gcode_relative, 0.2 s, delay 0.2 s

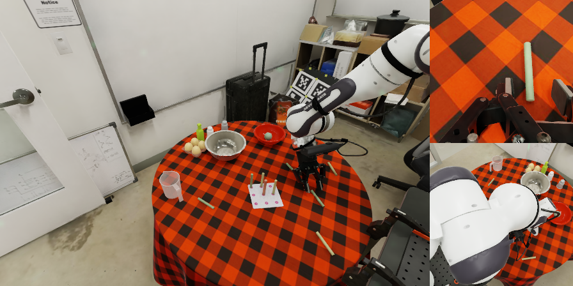R 440 -128 24, -59 35 -73, 51 86 1, 50. Camera 304 512 709, 59 -52 -62, -69 -73 -4

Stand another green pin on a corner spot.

G91 G1 X0.5 Y0.0 Z-3.1 A-0.3 B0.1 C-0.3 S50.4
